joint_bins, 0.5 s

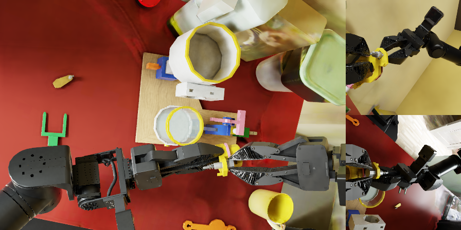R joints -120 -44 129 -102 -59 -6 56, 397 -36 258, -26 63 -73, 87 47 10, 16. L joints -9 38 -39 -93 -23 -42 11, 406 -14 224, 45 -83 32, -41 -51 -75, 10. Camera 366 336 868, 12 -35 -93, 28 -89 37

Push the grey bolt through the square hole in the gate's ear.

125 125 127 130 127 128 134 86 128 128 128 128 128 128 128 0
